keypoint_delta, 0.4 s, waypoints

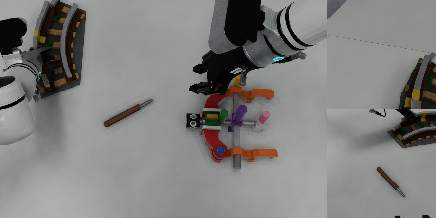R 62 581 277, -50 86 8, 17 1 98, 31. L -284 735 417, -18 72 68, 97 0 25, 10. Camera 790, 0 93 35, 100 0 0

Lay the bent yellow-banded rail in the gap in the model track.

R500500500499500496501500505 L503505501490502497509501502
